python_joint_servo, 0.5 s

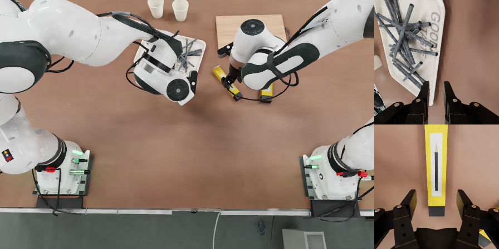R joints 27 15 20 -139 -11 153 23, 330 -158 59, 1 0 -100, 55 -83 0, 60. L joints -57 17 -5 -133 69 137 -27, 347 119 95, 61 17 -77, -79 11 -60, 22. Camera -222 21 1028, 35 2 -94, 2 -100 -1
right.servo_j([0.470, 0.267, 0.344, -2.419, -0.200, 2.677, 0.397])
right.gripper.move(0.060)
left.servo_j([-1.001, 0.302, -0.092, -2.323, 1.198, 2.386, -0.466])
left.gripper.move(0.022)

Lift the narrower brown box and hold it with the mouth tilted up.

right.servo_j([0.503, 0.370, 0.287, -2.415, -0.274, 2.770, 0.445])
right.gripper.move(0.058)
